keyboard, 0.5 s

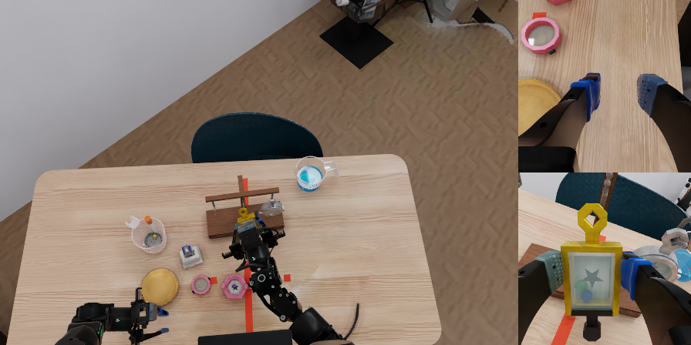R -41 1143 409, -21 33 92, 93 -22 29, 46. L -257 1226 174, 79 61 8, 10 0 -99, 33. Camera 1299, -1 90 44, 100 1 0

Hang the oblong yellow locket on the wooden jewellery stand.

R> d1 f7 w12 i3 x46
